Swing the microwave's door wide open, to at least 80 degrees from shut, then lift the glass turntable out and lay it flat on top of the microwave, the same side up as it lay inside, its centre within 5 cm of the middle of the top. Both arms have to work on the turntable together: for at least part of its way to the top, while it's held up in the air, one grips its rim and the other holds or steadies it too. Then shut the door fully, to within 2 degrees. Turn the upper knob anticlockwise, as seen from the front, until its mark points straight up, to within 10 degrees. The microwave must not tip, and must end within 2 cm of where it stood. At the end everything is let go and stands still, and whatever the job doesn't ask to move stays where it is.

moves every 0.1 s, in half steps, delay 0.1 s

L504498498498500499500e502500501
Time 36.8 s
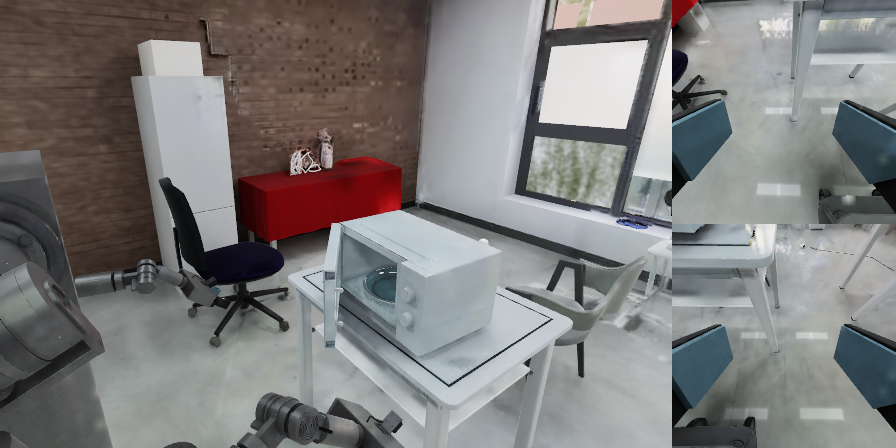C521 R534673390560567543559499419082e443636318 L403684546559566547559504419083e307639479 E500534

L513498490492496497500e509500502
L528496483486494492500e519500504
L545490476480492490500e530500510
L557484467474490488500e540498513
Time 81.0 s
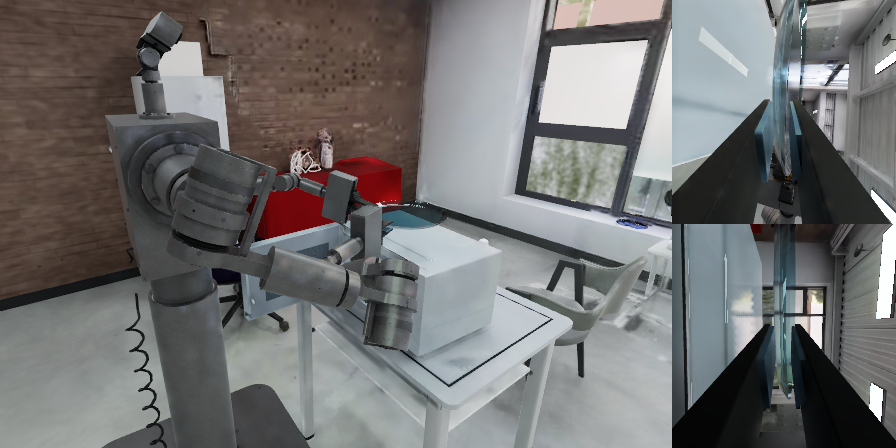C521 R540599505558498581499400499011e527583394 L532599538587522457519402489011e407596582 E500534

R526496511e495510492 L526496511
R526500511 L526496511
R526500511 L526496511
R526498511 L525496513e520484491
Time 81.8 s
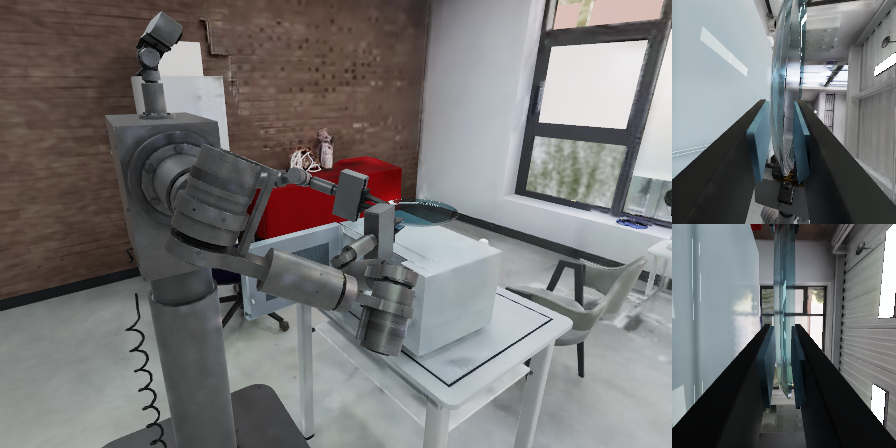C521 R548599509559498581498400500011e526585393 L540599542588521457519402490020e414589582 E500534

L498498503500500500506
R500500500 L487498506
L478498510
R500502500499500502490 L476500513e477518507
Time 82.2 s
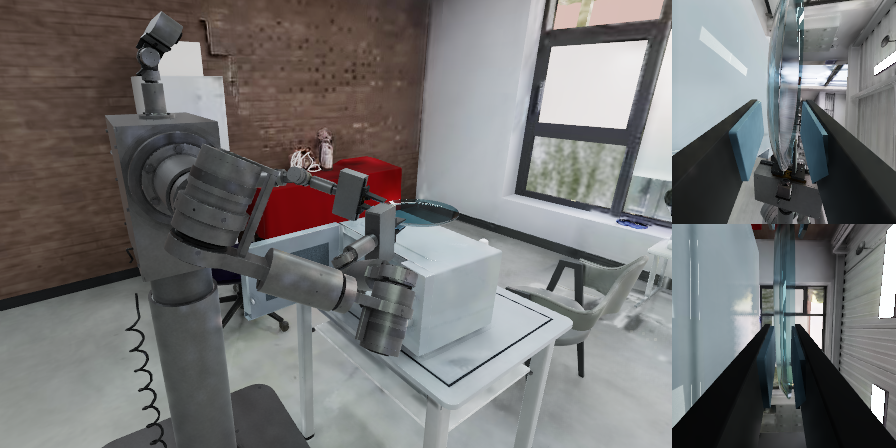C521 R549599509559498581498400499011e526585393 L539598543587521456518402490029e413589583 E500534

R500514500495500504490e494510494 L474500512e477518507
R500524500492500505490e494512494 L475500510
R500528500491500506490 L475502510
R500524500491500506490 L475500510
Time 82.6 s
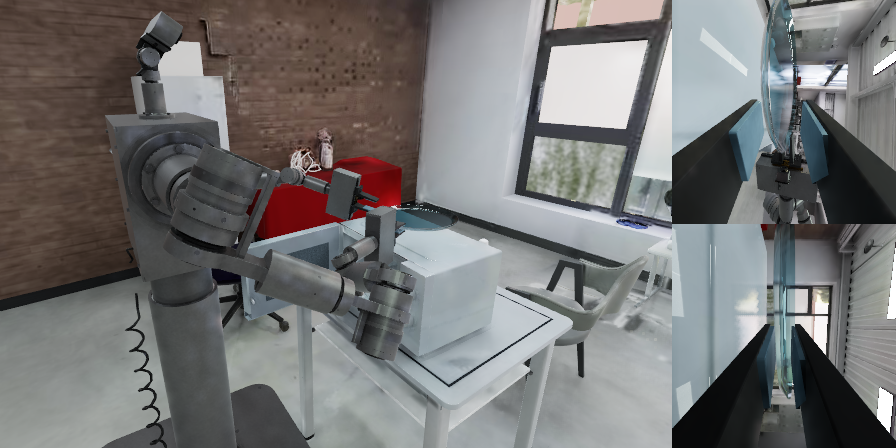C521 R549603509559504581501400504011e525586392 L533599545587521456518402490029e408593585 E500534

R500520500495500504490 L474500505502502501500
R500518500496500502490 L472502499
R500516500495500504490 L473502498499502502500
R500516500495500504490 L473502498499504502500
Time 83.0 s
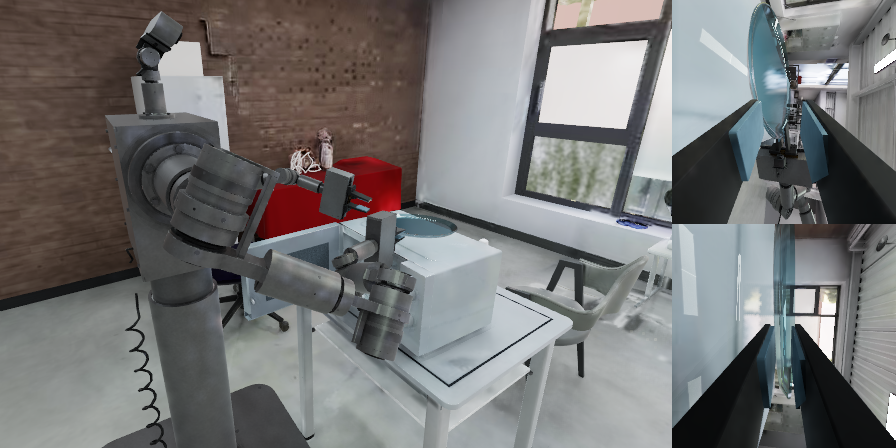C521 R549607509558509581504400508011e525586392 L528599546587522455519402489029e403595588 E500534

R500508500 L487500499
R498506499494500506490 L488500500
R498510499488500509490 L482500496502502501500
R500508500488500509490e515466509 L482502496
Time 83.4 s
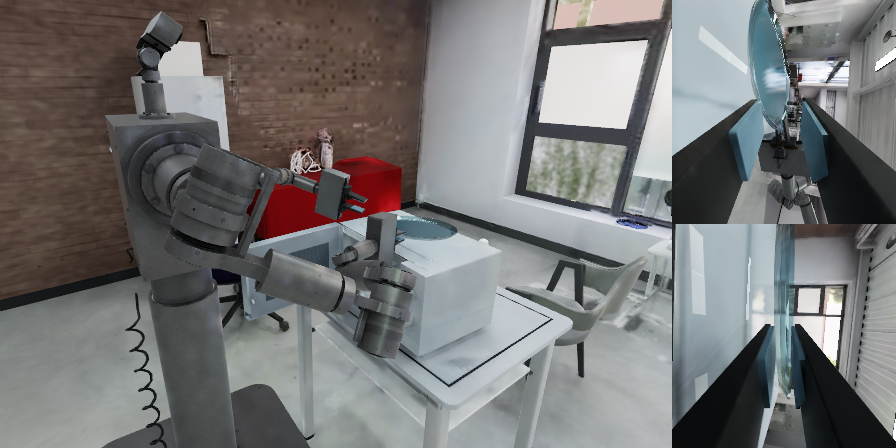C521 R549609509558514580507401512011e526585393 L524599546586522454519402489029e400595589 E500534

R500506500490500508490e516464512 L483502497
R500504500492500505490 L486502496
R498504499492500505490 L488500497499502502500
R498506499491500506490 L489500498
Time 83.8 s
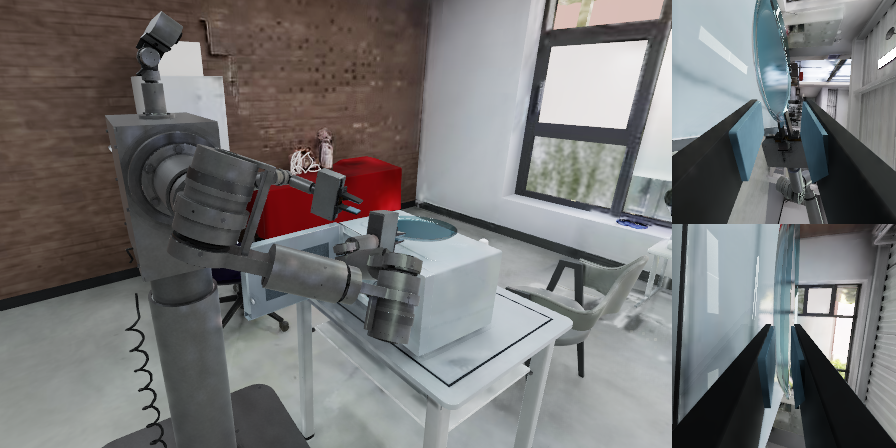C521 R549610510557523579513403519010e528579394 L521600545585523453519403488029e398597590 E500534

R499504502491500506490e512466512 L489500498502502501500
R500504500491500506490e513462513 L490500497
R500502500492498505490 L492500498
L494500499
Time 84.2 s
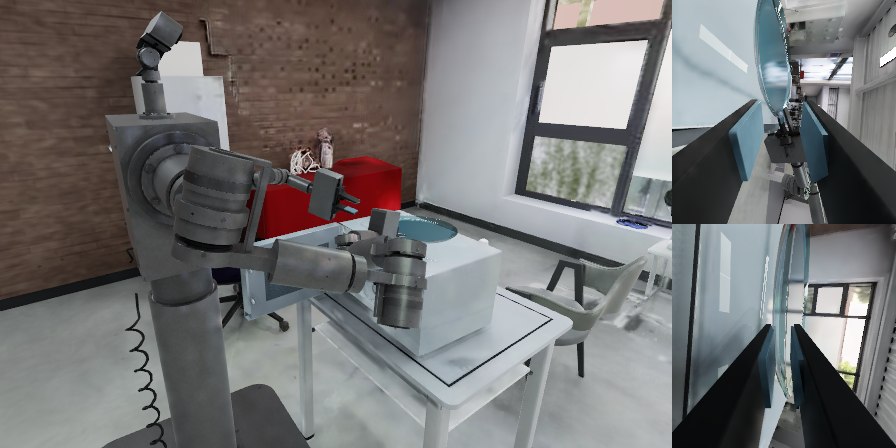C521 R549611509556531577518405525010e530574396 L519600544585523452520403487029e396597591 E500534

R500500500496500502490 L494500499
R500502500 L494500499
R500502500496500502491 L494500499500502500500
Re503484507 L494498499
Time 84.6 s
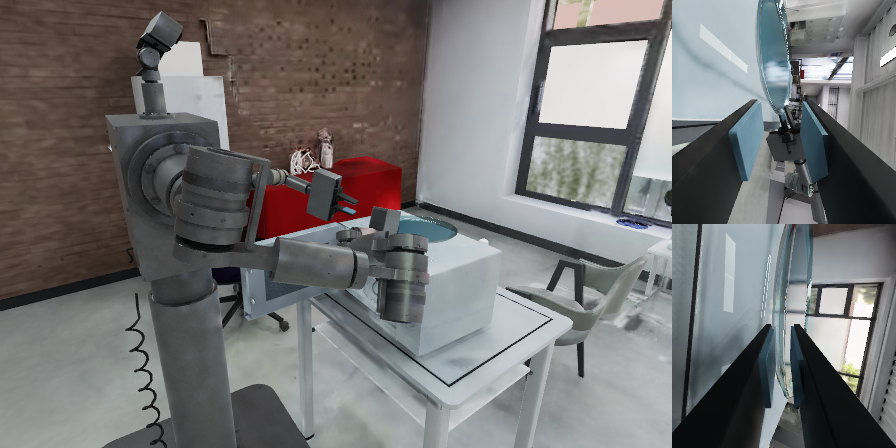C521 R549611509556534576519406528010e531572397 L517600544585523452520403488029e395598591 E500534

R500502500496500502491e502488504 L495498501
L494500499
R498502499496500502491 L494500499
L496500500
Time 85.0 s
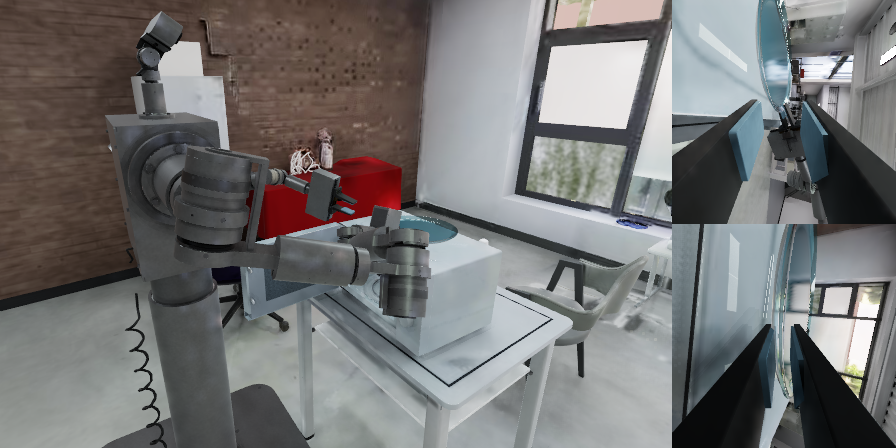C521 R549612509555537575521407530010e531570397 L516600544584523452520403487029e394597591 E500534

R500502500 L496500500502502501500
R500504500496500502491 L496498500
L497498498
L497500498
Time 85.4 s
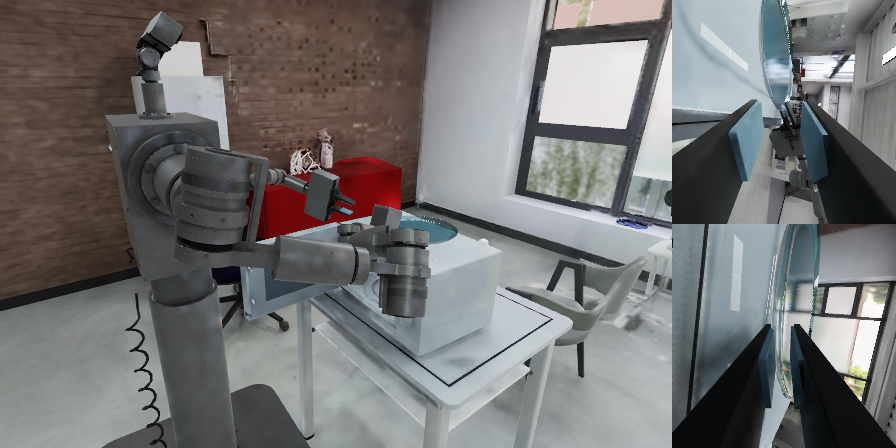C521 R549612509555539574522408532010e531570397 L515600544584524451520403487029e394597592 E500534

R500502500496500502491 L494500499
R500502500495500504491 L494498499
R500502500495500504491 L496500500
L498498499
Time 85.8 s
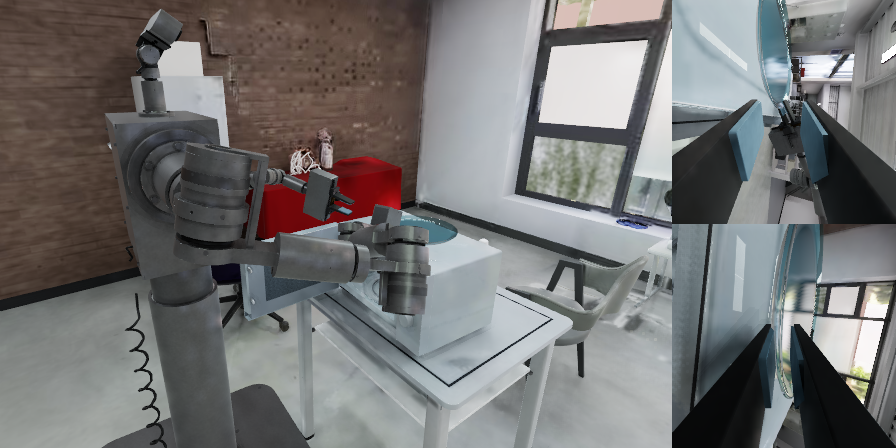C521 R549612509554540574524409533010e531569398 L514599543584524451519403487029e393597592 E500534

hold
hold
hold
R500502500500500500514
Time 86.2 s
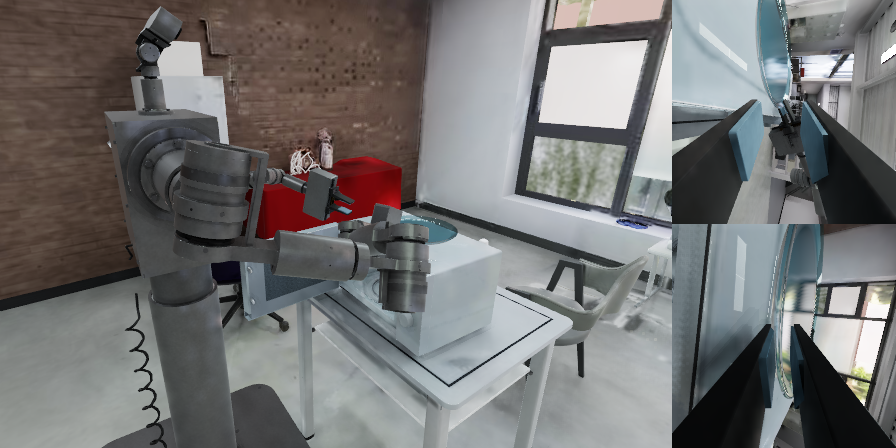C521 R549612509554541574524409533010e531568398 L514599543584524451519403487029e393596592 E500534

R500500500500500500510
hold
hold
hold
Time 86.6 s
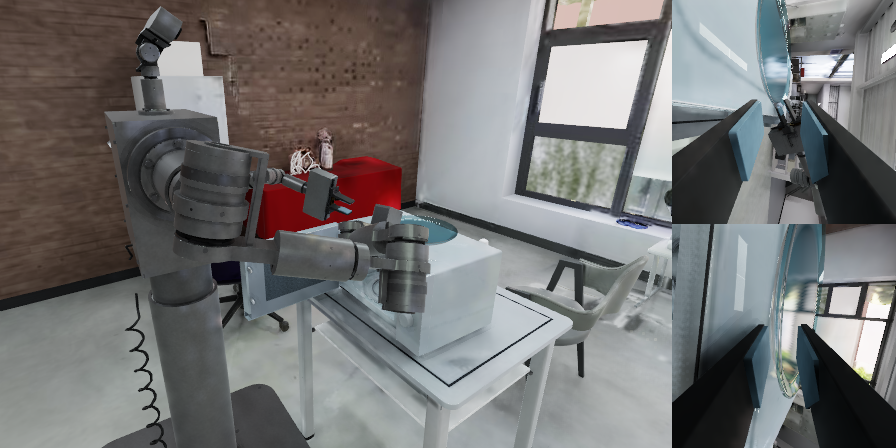C521 R549613509554541573524409534020e531568398 L514599543584524451519403486029e392596592 E500534

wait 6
R494498491 L487500502499502502493
R486498480 L476502502501502503493
R484498476 L473504502502502501500
R484498476 L472504499
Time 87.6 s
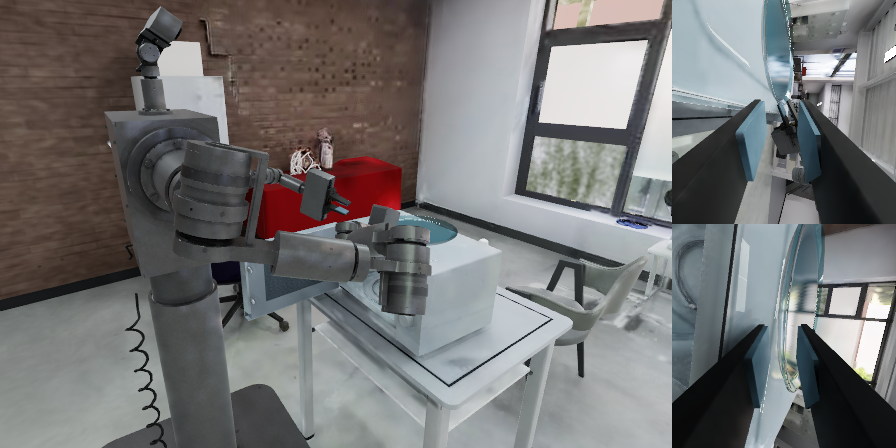C521 R547612507554541574524409534020e531569396 L511600543583525450521403486024e390596593 E500534

R486498477 L473504502502502501500
R486500477 L471504501
R484498476500502500500e506490494 L471504501500504500500
R483498478e505488496 L472506499
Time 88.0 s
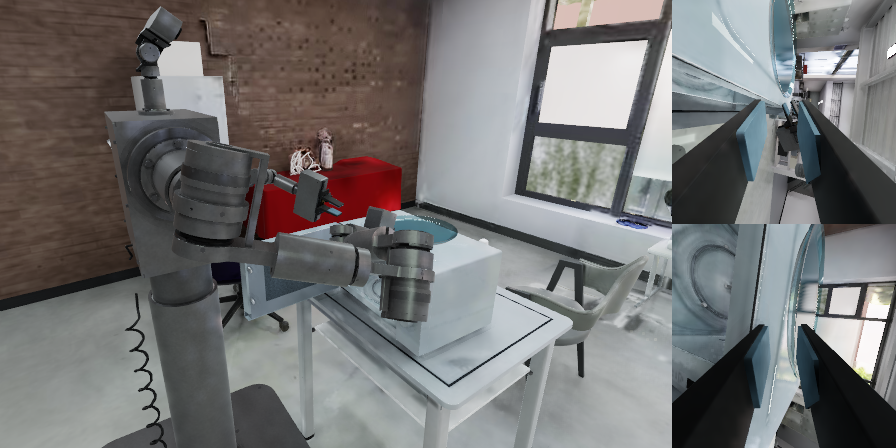C521 R544612502554541573524409534020e532569393 L505602543582526449521403485024e385597595 E500534

R493498489 L486502501
R495500485503502499511 L484502500501502503490
R490500478504504498511 L476502502501502503490
R487504476501504498500 L475504503
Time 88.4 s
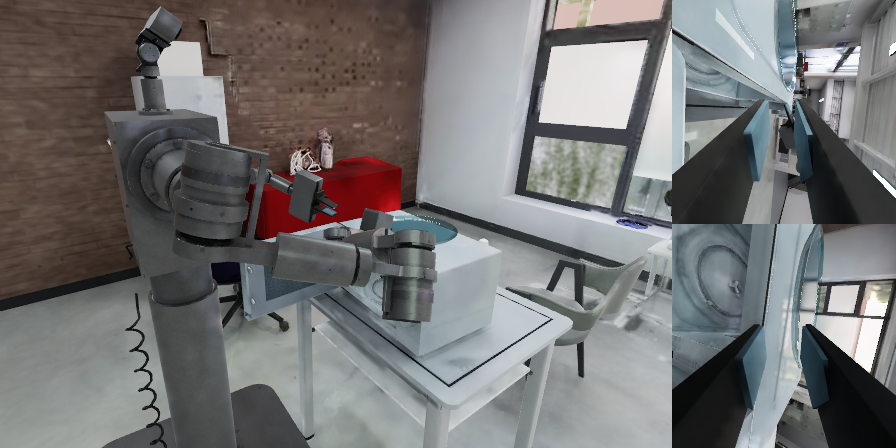C521 R541612498555540573524408532029e532569392 L500602543581526447521404484018e381596597 E500534

R490504475501506498500 L474504501500502500500
R490502475504506498500 L472504499502504501500
R487504476 L473504502
R488504474503504499500 L473504502
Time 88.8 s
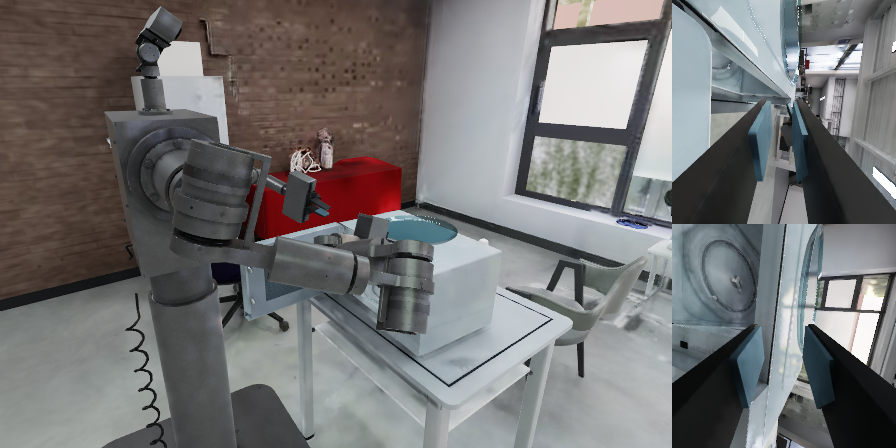C521 R539613493559537572523407529030e531573390 L494603544580527446522404484015e377595599 E500534

R491504473504506498500 L471506501501502503500
R490506475502506497507 L472504499501504503495
R490504475502506497507 L473504502500502500495
R488504477504504498500 L473504502500502500500
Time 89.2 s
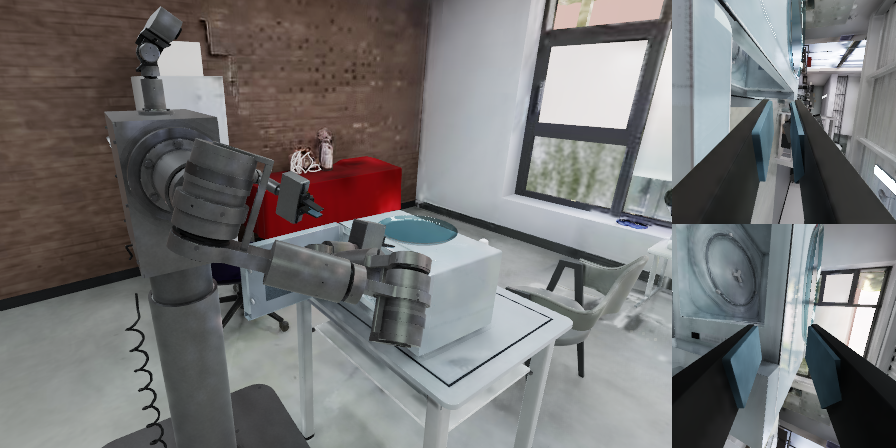C521 R537613487563534570522406526036e530577388 L489604544579528445522404483012e372594601 E500534

R488506477503504499500 L471504501
R490506475501506498500e495508497 L474504501502502501500
R495502485 L484504500
R495506490504502498506 L485502502e488484512
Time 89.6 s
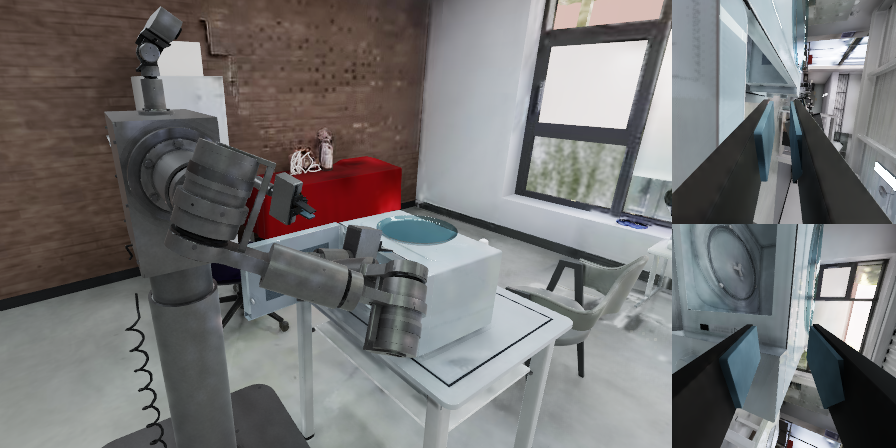C521 R535614482566532568521405524037e529581386 L483606544578529444523404482011e366593603 E500534

R495510481505506496506 L476502502502502501500e482480515
R495514478503506495500 L471506501
R494512480505506496500 L472504499499504502500
R496516479506508494507 L472506499501504503495
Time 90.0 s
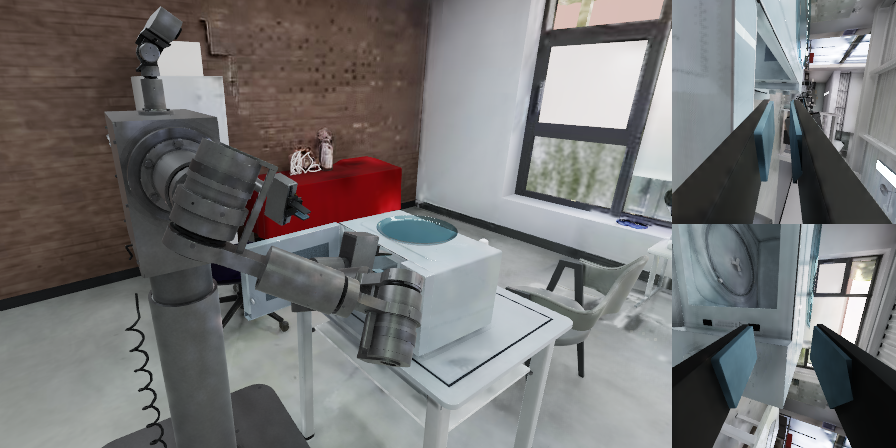C521 R534616478570527566519404519043e527585386 L478607544576530443523405481011e362590605 E500534

R500520481505508491507 L474506501502502501495
R499520483505508491500 L474506501
R499520483507508492500e488516509 L474508501
R499520483507508492506e487514511 L478510498501502503496
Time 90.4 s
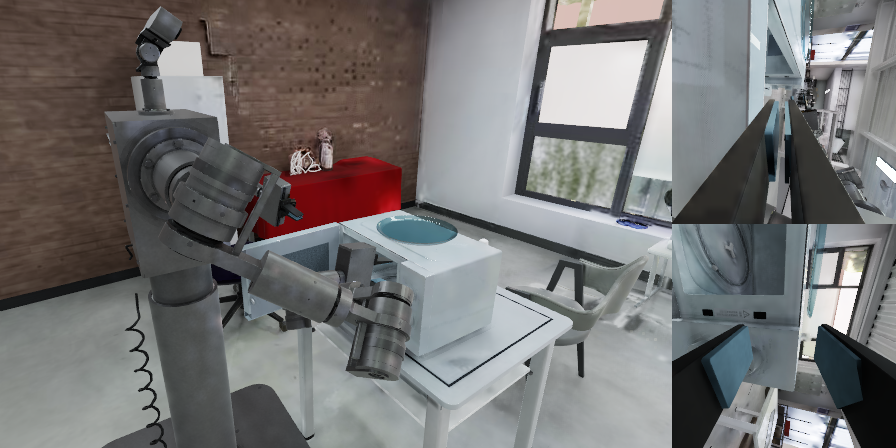C521 R534620474575520563514402514049e523590385 L472608544575530442523405481004e358587607 E500534

R500520484505508491506 L479516496
R500522484505508491500 L480514497
R500522484507508492500 L479516496
R499520486507508492500 L482520496503500502500
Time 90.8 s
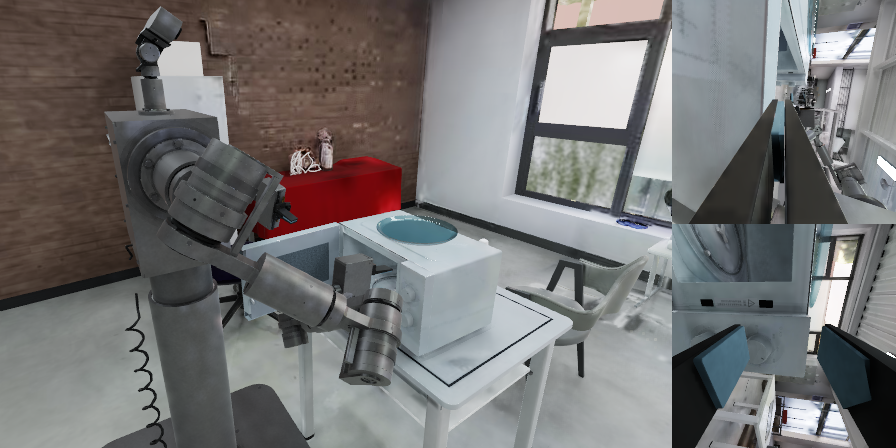C521 R535624470580512559509401508055e519595387 L468611543575531441524405480000e356581610 E500534

R500518488505506491500 L484522495
R501514491503504495500 L485522493
R501510491502504497500 L486524492499498502500
R500510493502504497500 L486524492
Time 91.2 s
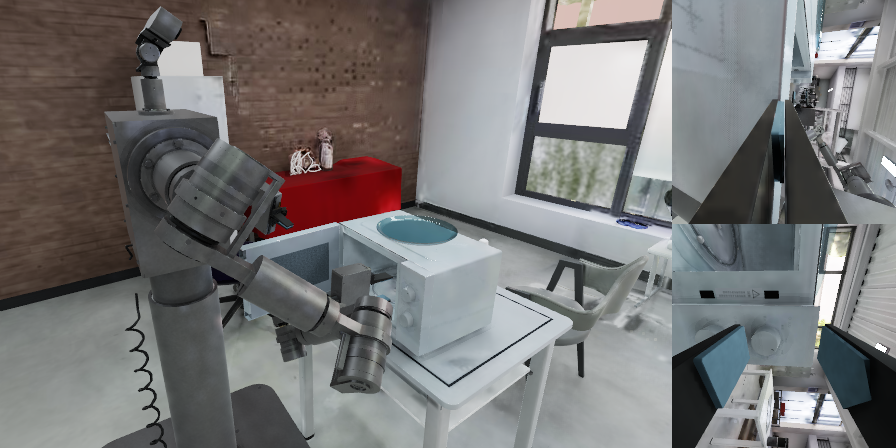C521 R535628467583505555504400504055e516599388 L465616542574533442525406478000e354581610 E500534

R500510493502504497500 L486522492502498501500
R500508493504504498500 L486522492
R500510493505504496500 L485524491
R500510493503504495500 L485522493501498503500
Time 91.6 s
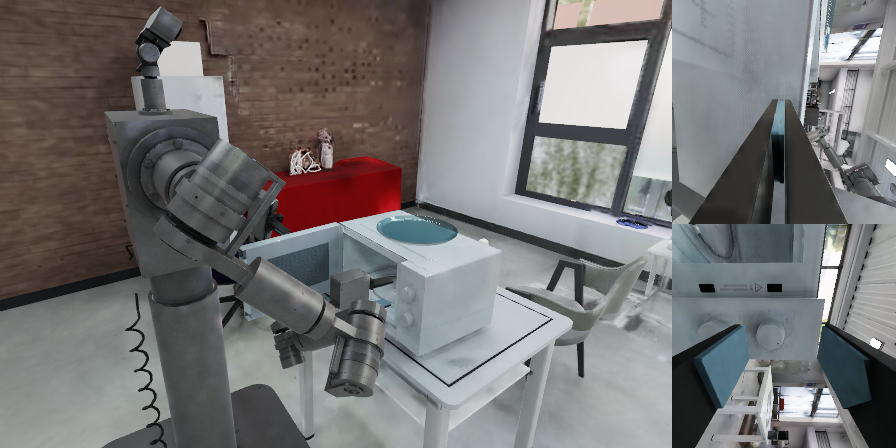C521 R535630466585502553501400501055e513601388 L462621541575534443526406478000e350585608 E500534

R499508495 L487520494
R500506496 L495516490
R500504496 L499514486500498500500
R500504496 L507506481500496500500
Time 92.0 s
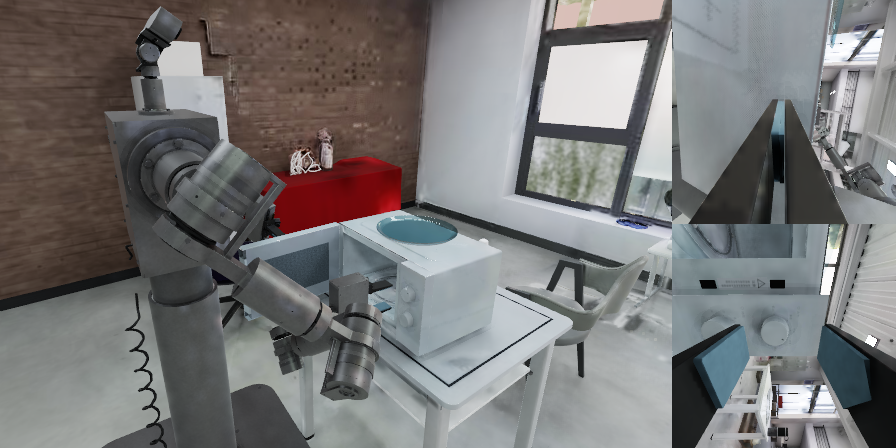C521 R535632465586500552500400500055e512602388 L460625539575535444527406478000e348589605 E500534

R500504496 L514500478499494502500
R500504496 L516500477500494500500
R500504496 L516500474499496497500
R502504497 L516498474498496499500
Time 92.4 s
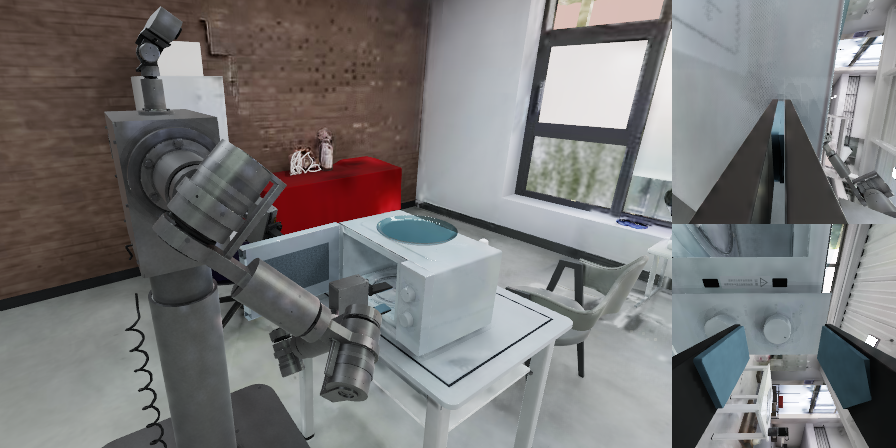C521 R535633464586500552500400500055e511603388 L463626535577535447528406478000e349596600 E500534

R501504498 L515500476500494500500
R500504496 L515500476500494500500
R499504497 L512498480
R499504497 L517498480498494499500
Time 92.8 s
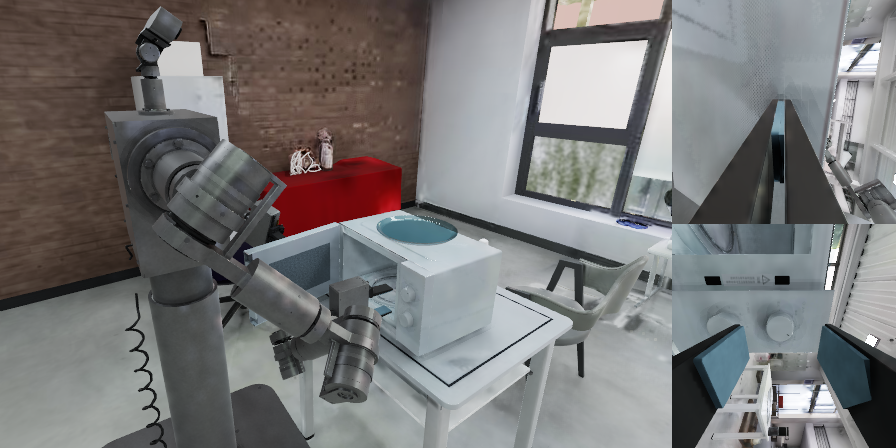C521 R535634463586499551499400500055e511603387 L466626530579535450529406480000e351603593 E500534

R499502497 L520498479500492500500
R502502497 L518496478500494500500
R502504497 L518496478498494499500
R499504497 L518498478498492499500
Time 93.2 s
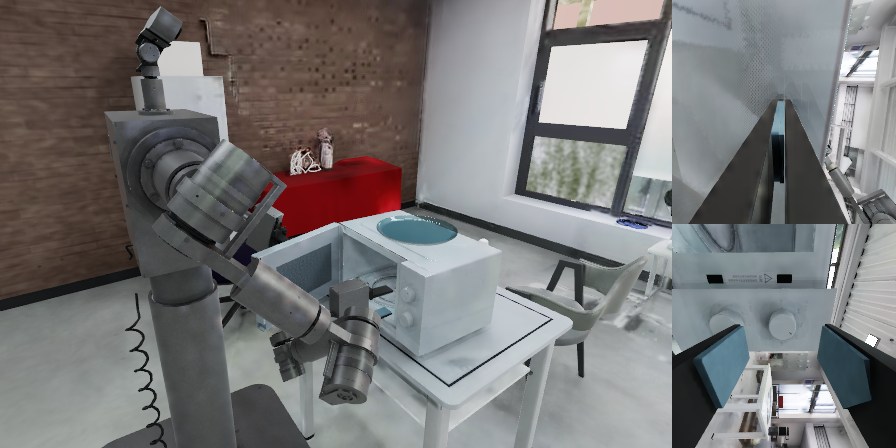C521 R535634463586500551499400500055e511603387 L469626525582535454530406481000e354610586 E500534

R499502497 L518500478500494500500
L521498480500494500500
L522496483498492499500e513530447
L522496483498492499500e511528443
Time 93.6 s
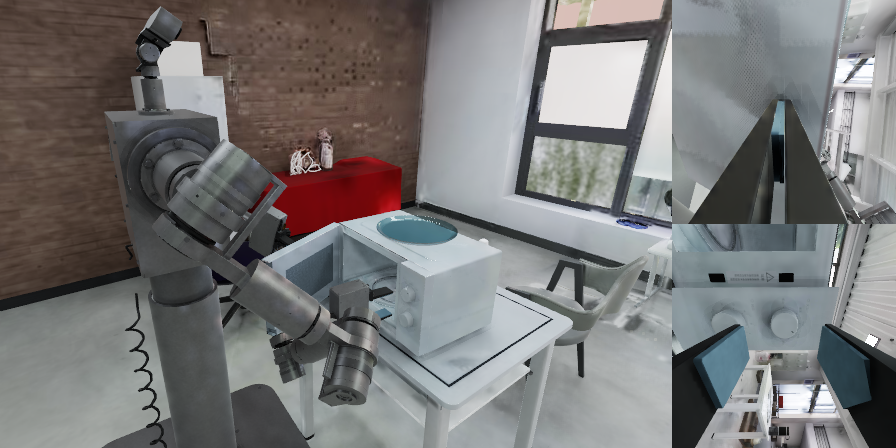C521 R535635462586500551499400500055e511603387 L474626521584535459530406483000e356616577 E500534

L522498483500492500500
L523498481500492500500
L523498481498492499500
L522498483498492499500
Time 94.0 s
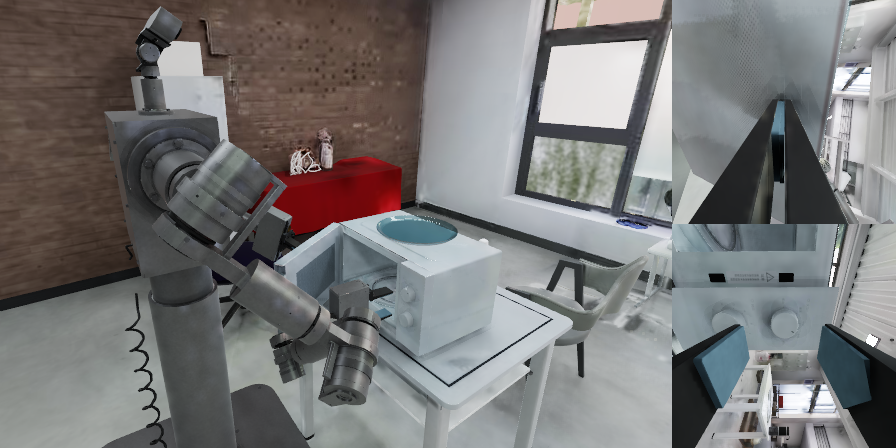C521 R535635462586500551499400500055e511603387 L479626518587534464531406485000e360621566 E500534

L523498486500492500500
L524498487500492500500
L526496488498492499500
L526498488497492501500e515510441
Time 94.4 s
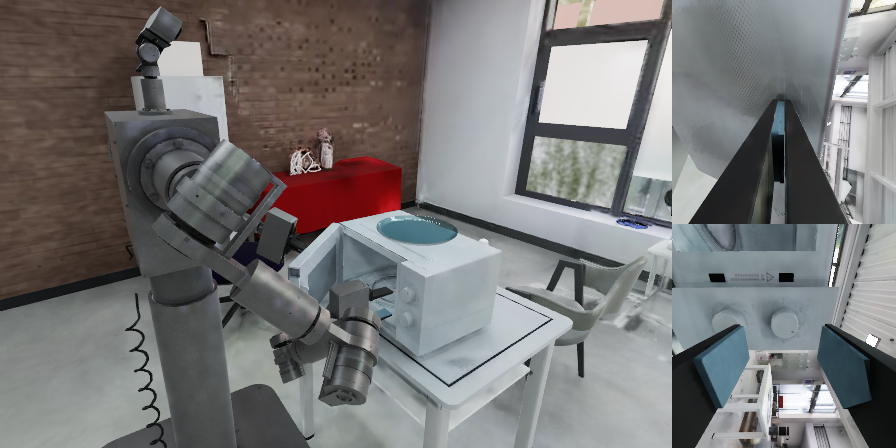C521 R535635462586500551499400500055e511603387 L484626515589534469531406487000e363624556 E500534

L526498488499492502500e515508437
L525496490500492500500
L525498490500492500500
L526498492498492499500
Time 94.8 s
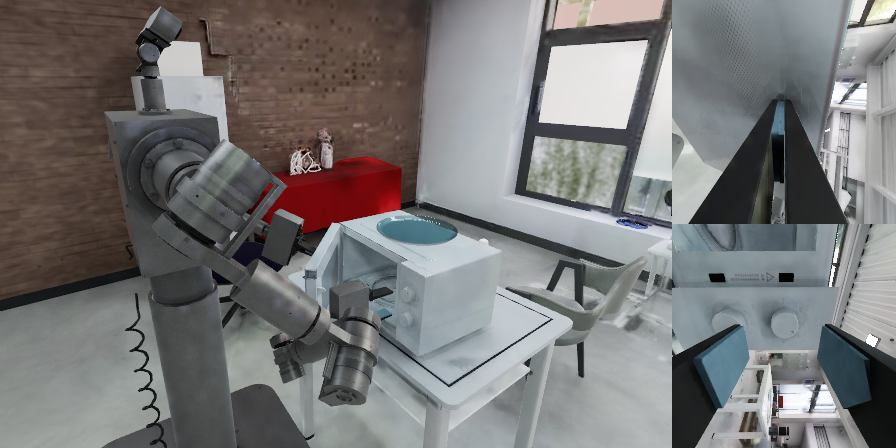C521 R535635462586500551499400500055e511603387 L489626513590534475533406489000e367626545 E500534

L527498493498492499500
L527498493500492500500
L527498493500492500500
L526498495500492500500
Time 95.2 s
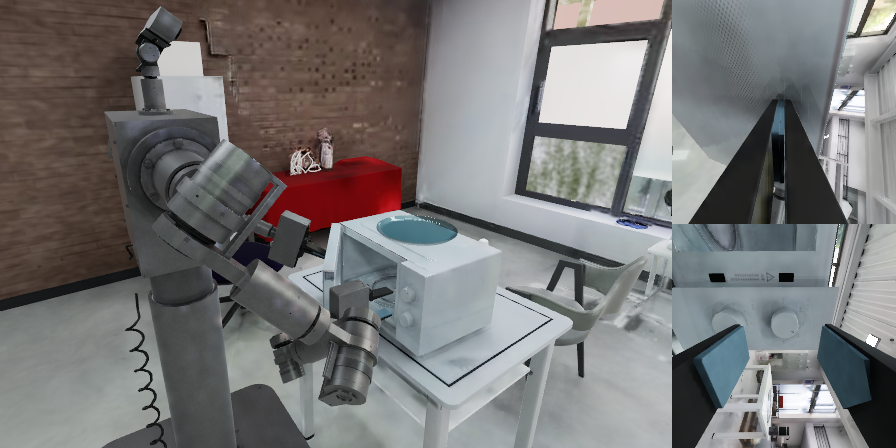C521 R535635462586500551499400500055e511603387 L495626511592534480533406491000e371626537 E500534

L526498495500492500500
L526498495500492500500
L527500498500492500500
L528498501498492499500
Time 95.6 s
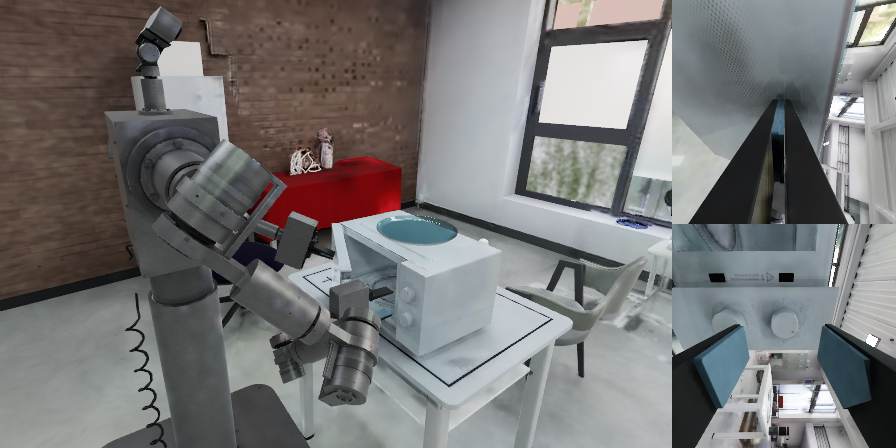C521 R535635462586500551499400500055e511603387 L501626510593534486534406493000e375625529 E500534

L529498502498492499500e526492492
L528498501500492500500e528492501
L528498501502492501500
L526498499500492500500
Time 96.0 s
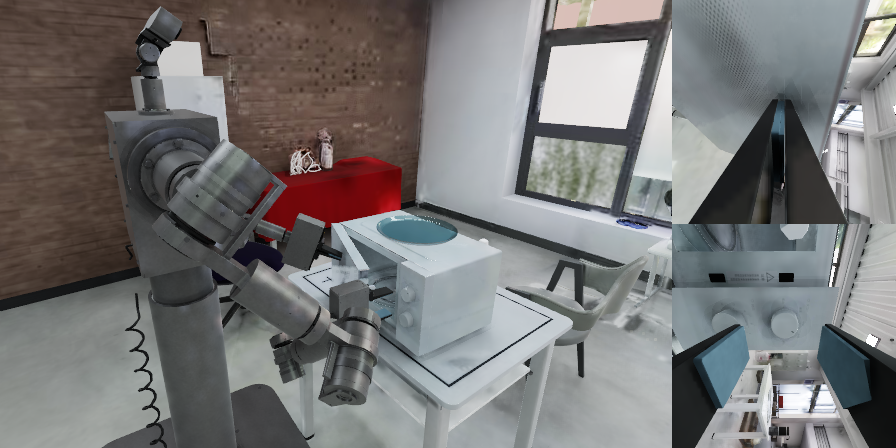C521 R535635462586500552499400500055e511603387 L506627511593535492534406495000e380624527 E500534

L522496502498494499500e523494505
L521498501500494500500e524494519
L521498501
L518500502500496500500
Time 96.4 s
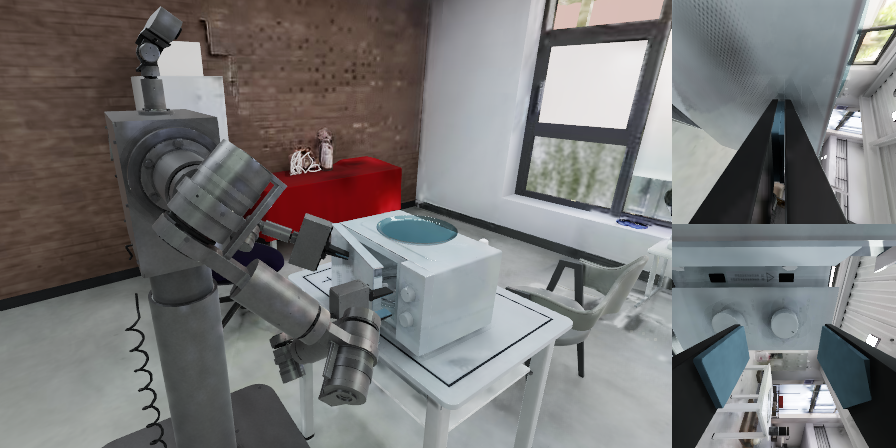C521 R535635462586500552499400500055e511603387 L511627511594534496534406497000e384622526 E500534

L516498505500494500500
L514498504e521496520
L512498503500496500500e521496531
L512498503
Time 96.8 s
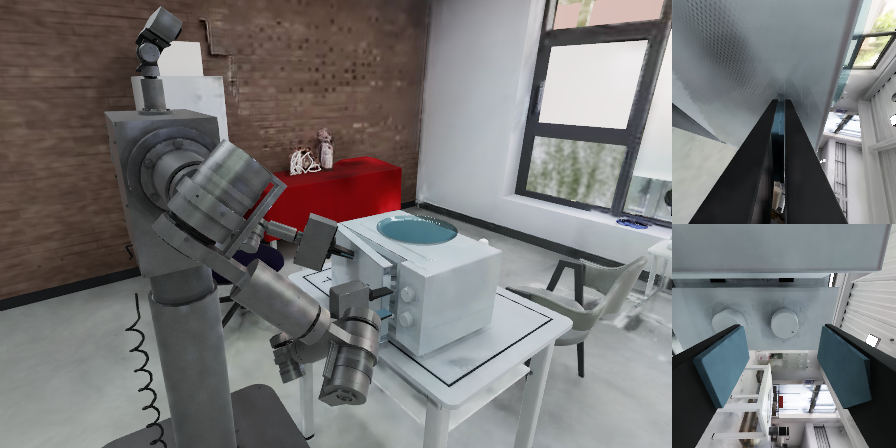C521 R535635462586500552499400500055e511603387 L515626511594534499534406499000e388621526 E500534

L511498502500498500500
L508498502
L508498502500496500500e515496518
L509498501e515496521
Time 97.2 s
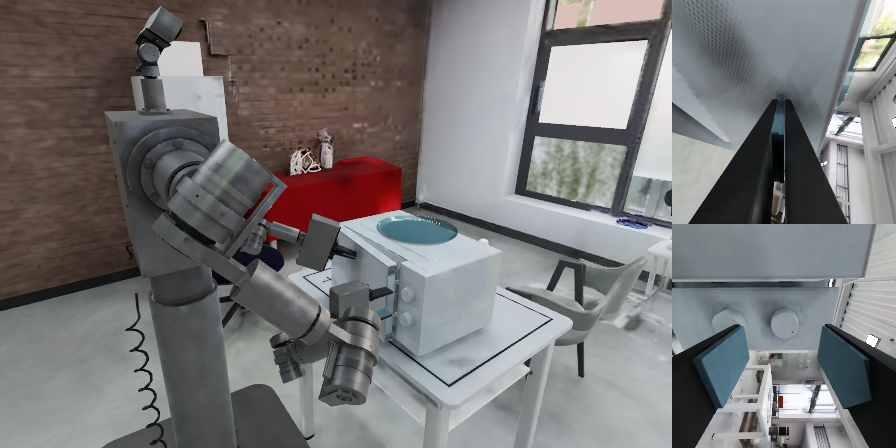C521 R535635462586500552499400500055e511603387 L517626512594534501534406500000e390620528 E500534

L508498502
L506498501
L506498501500498500500
L503498502
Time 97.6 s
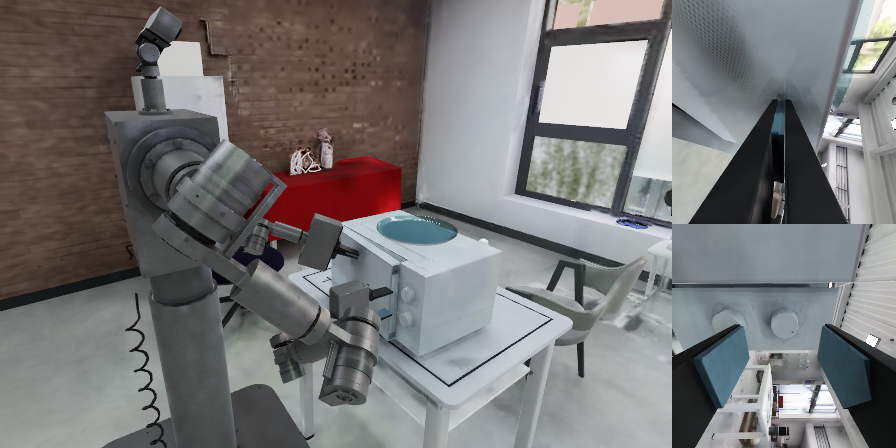C521 R535635462586500552499400500055e511603387 L518626512594534503534406500000e393620530 E500534

L504498500e509496515
L506500501500498500500e513496517
L505498503
L504498500
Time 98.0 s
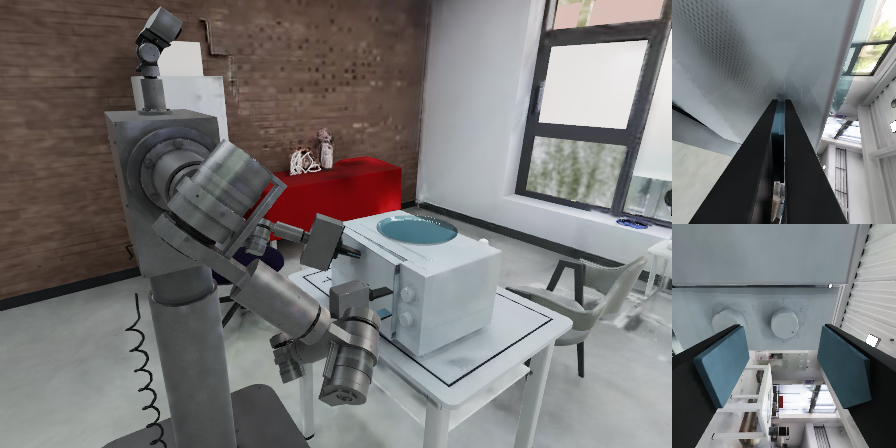C521 R535635462586500552499400500055e511603387 L519626512594534504534406501000e394619531 E500534

L504498500500498500500
L504498500
L504500500
L504500500500498500500
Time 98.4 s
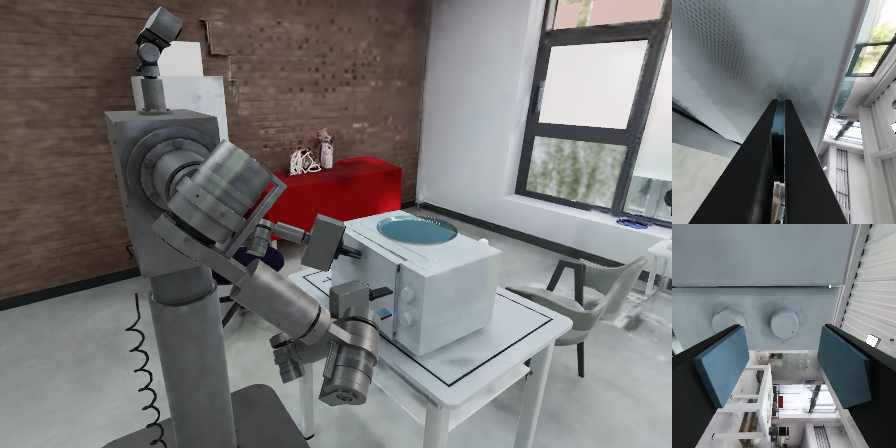C521 R535635462586500552499400500055e511603387 L520627513594535505535406500000e395619531 E500534

L503498502e508496510
Le506496513
hold
hold
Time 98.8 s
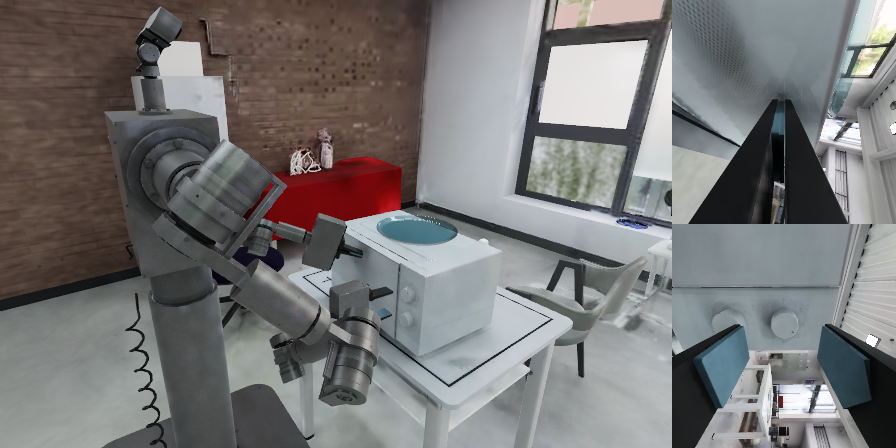C521 R535635462586500552499400500055e511603387 L521626513594534505534406501000e396618532 E500534

hold
R510498506 L489498498
R522498511 L479496496
R523498512 L477496495
R520496510 L479496496
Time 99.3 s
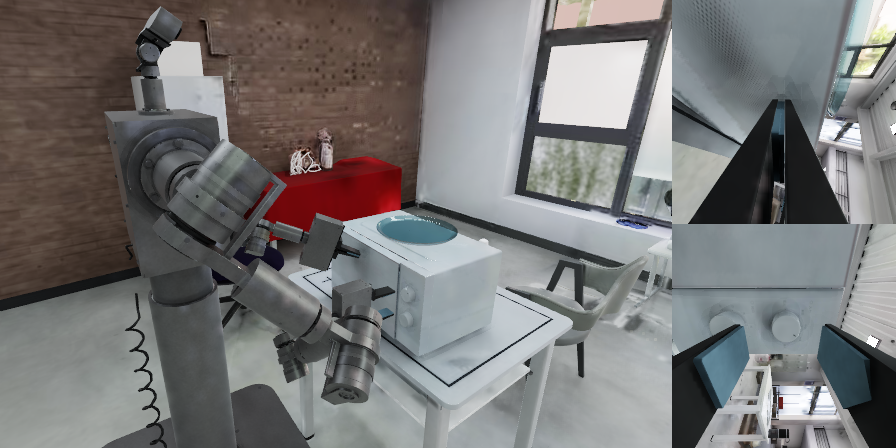C521 R537635464585500552499400500055e512603387 L518626512594534506534406501000e394619532 E500534

R517496510 L482498496
R517498510 L483498497
R516498508 L483498497
R513498506 L486498496
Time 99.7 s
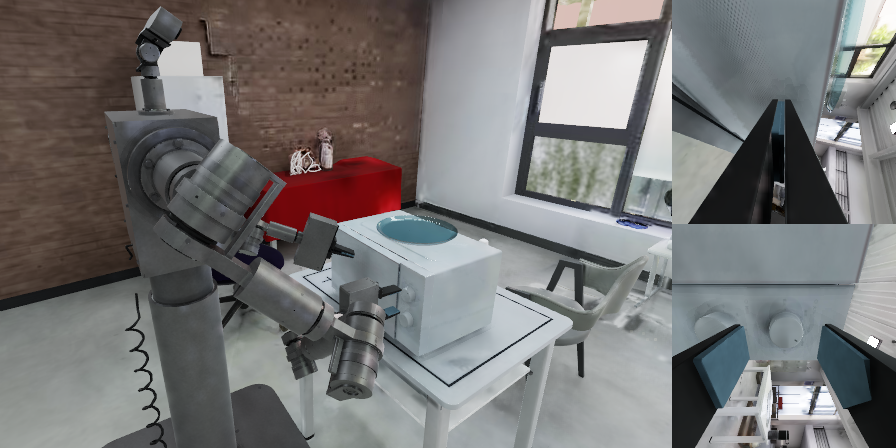C521 R541635466585500552499400501055e513601388 L514625512594534506534406501000e391620532 E500534

R510498506 L488498497
R510496506 L489498498
R510498506 L489498498
R509498505 L489496498e487502487
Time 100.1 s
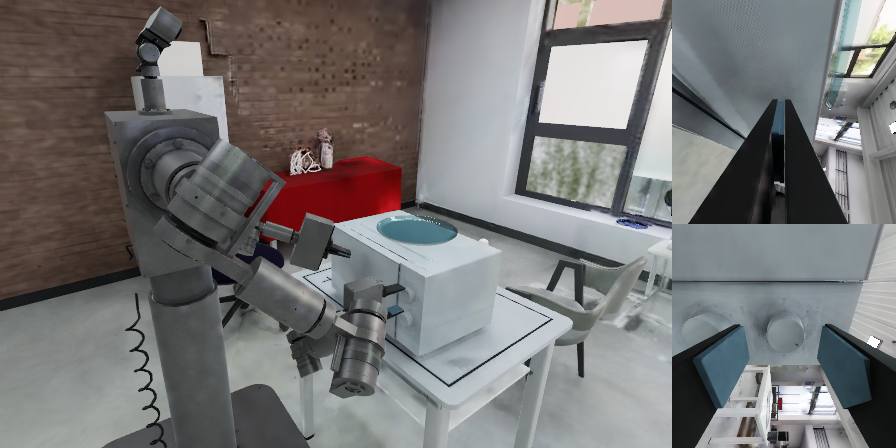C521 R544635467585500552499400501055e514600388 L512625511594534506534406501000e389621531 E500534

R509498505 L491498499e488502486
R507498504 L494500499
R505498503501500498496 L494498499
R505498503 L494496499
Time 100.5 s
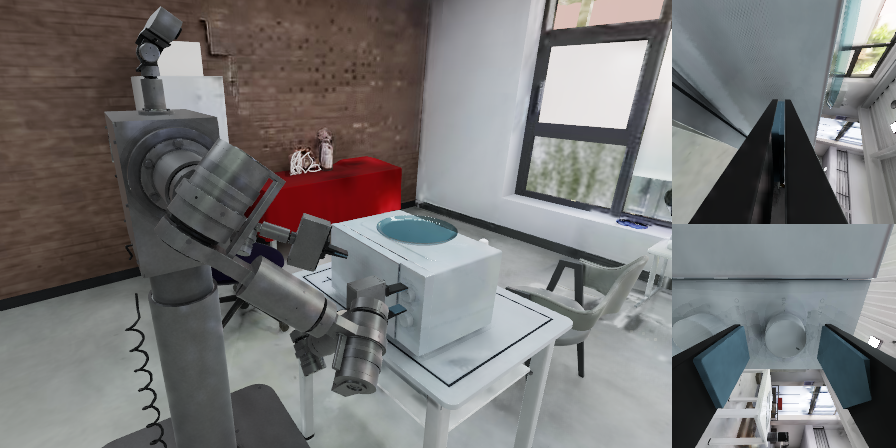C521 R546635468586499552499400500054e514600389 L510625511594535506535406501000e387622530 E500534

R505500503 L496498500
R505500503 L496498500
R503498502 L496498500
R503498502 L496498500
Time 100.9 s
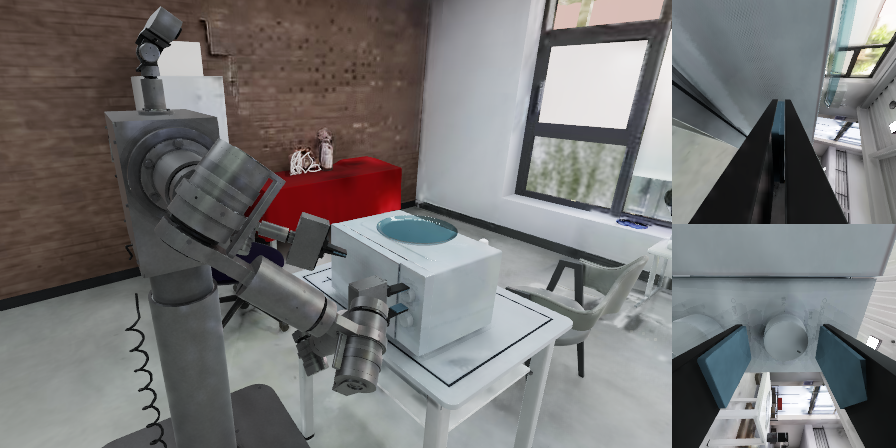C521 R547635468585499552498400500052e514600389 L509625511594534506534406501000e386622530 E500534

R505498503 L494498499
R505498503 L494500499e491500488
R503498502 L497500498e491500488
R503498502 L496498500
